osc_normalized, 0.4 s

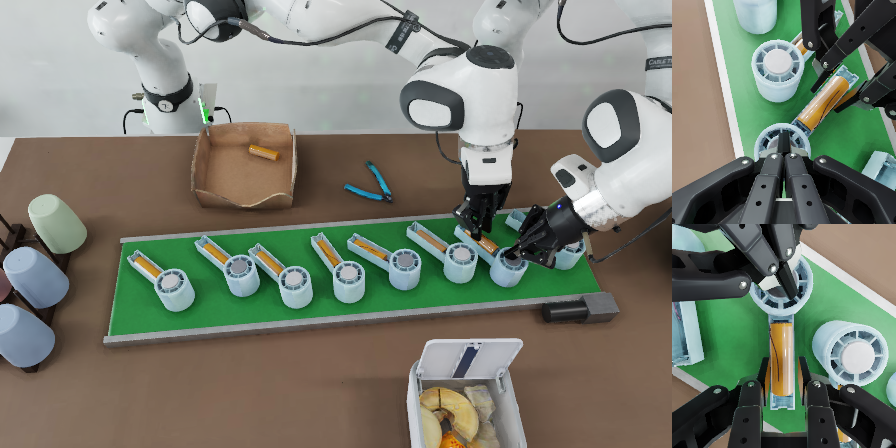R 494 267 92, 22 16 -96, 60 -80 1, 28. L 553 313 97, -8 -44 -90, -98 18 0, 0. Camera 1055 -47 880, -59 4 -80, 4 100 2

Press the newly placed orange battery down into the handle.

[0.014, 0.008, -0.013, 0.010, -0.003, 0.001, 1.00, 0.000, 0.000, 0.000, 0.000, 0.000, 0.000, 1.00]
